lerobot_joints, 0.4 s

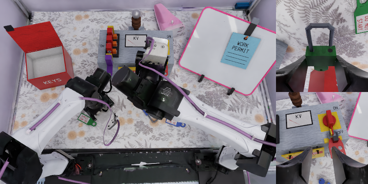R joints 60 98 96 -46 65 46, 321 -29 298, 93 -20 -32, -21 -98 0, 35. L joints -31 86 59 -60 0 107, 253 197 92, 5 -2 -100, -67 74 -5, 42. Camera 22 27 893, 31 -1 -95, -3 -100 0
{"right_j1.pos": 60.1, "right_j2.pos": 98.2, "right_j3.pos": 95.8, "right_j4.pos": -46.1, "right_j5.pos": 64.5, "right_j6.pos": 45.8, "right_grip.pos": 40, "left_j1.pos": -31.0, "left_j2.pos": 86.3, "left_j3.pos": 59.3, "left_j4.pos": -60.0, "left_j5.pos": -0.5, "left_j6.pos": 107.2, "left_grip.pos": 47}

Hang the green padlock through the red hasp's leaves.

{"right_j1.pos": 60.1, "right_j2.pos": 98.2, "right_j3.pos": 95.8, "right_j4.pos": -46.1, "right_j5.pos": 64.5, "right_j6.pos": 45.8, "right_grip.pos": 40, "left_j1.pos": -22.7, "left_j2.pos": 84.1, "left_j3.pos": 67.9, "left_j4.pos": -64.5, "left_j5.pos": -0.3, "left_j6.pos": 107.3, "left_grip.pos": 34}
